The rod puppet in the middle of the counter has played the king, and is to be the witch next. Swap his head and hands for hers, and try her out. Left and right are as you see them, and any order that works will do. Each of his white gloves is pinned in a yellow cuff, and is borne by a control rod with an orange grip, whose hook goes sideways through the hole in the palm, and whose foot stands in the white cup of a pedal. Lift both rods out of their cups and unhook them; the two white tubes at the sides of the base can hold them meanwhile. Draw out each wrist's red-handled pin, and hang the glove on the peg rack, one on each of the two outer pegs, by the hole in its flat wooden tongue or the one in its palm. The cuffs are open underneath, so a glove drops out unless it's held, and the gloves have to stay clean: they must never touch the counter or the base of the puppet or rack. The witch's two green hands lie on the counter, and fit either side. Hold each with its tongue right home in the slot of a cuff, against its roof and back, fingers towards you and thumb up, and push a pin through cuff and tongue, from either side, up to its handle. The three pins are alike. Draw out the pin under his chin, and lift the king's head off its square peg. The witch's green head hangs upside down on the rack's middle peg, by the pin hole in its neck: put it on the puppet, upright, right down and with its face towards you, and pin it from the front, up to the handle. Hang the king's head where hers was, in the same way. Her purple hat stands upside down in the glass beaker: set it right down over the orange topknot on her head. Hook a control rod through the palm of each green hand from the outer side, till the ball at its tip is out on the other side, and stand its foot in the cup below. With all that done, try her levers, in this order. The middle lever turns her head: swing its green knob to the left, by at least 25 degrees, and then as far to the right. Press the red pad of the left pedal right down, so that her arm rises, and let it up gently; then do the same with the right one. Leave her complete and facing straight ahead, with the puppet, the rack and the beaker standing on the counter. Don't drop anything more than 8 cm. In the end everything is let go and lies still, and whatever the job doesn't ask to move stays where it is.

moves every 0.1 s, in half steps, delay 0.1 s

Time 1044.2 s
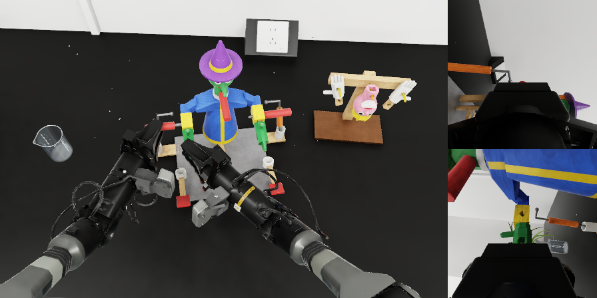C561 R488661343426489567495599511025 L475660355540499592500400499014

hold
L506500501
L512500501
L514500502
L519498504
L521498504
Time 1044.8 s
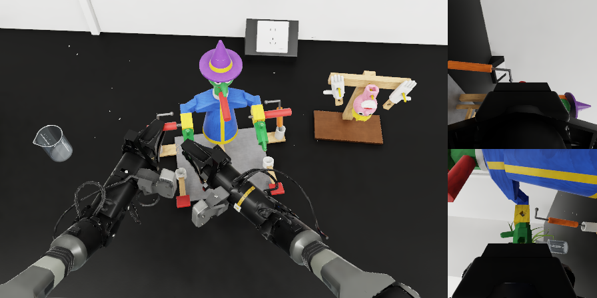C561 R488661344426489567495599511025 L476661355540499592500400499014

L519498504
L512498503
L508498501
L504498502
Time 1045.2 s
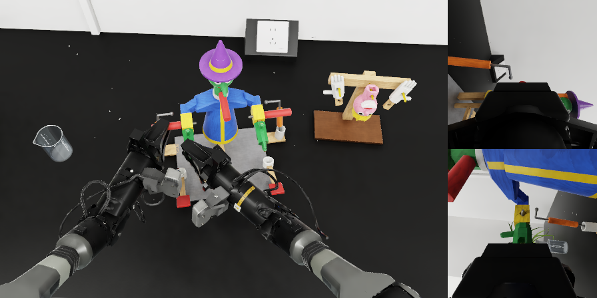C561 R488661344426489567495599511025 L478661356540499592500400499014

L504498502
L504498500
L504498500
L504498500
L504498500
hold
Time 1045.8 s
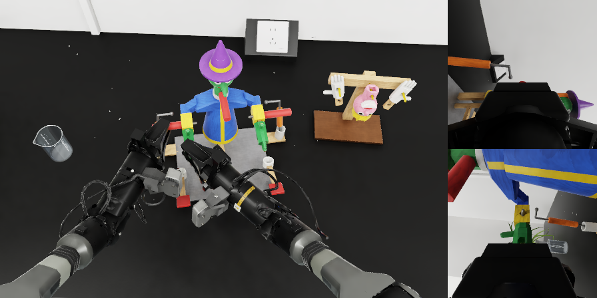C561 R488661344426489567495599511025 L478661356540499592500400499014

hold
R500498500500500498530 L502498500500500498516
R500498500500500498530 L502498500500500498516
R500500500500500500523 L502498500500500500513
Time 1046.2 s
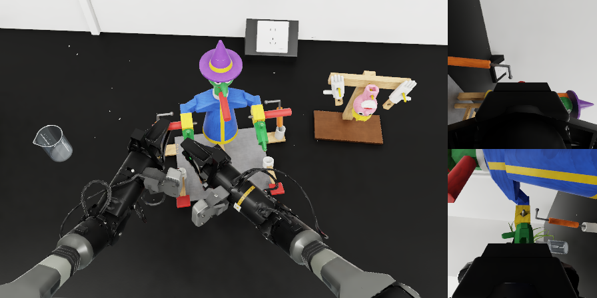C561 R488661344427488567495599512040 L479661356540499592500400499022

R497508494
R495508492 L496500502
R495508492 L496500502
R497508494
R512512481 L488502483
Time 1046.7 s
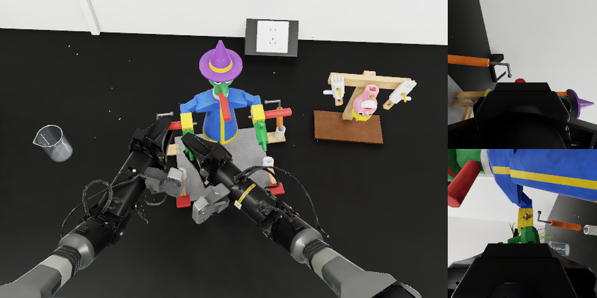C561 R488660345427488567495599512053 L479660356540499592500400499029

R529514469 L480504466
R540514461 L475504452
R548508463 L472496447
R564496475497502508485 L472496451499500488508
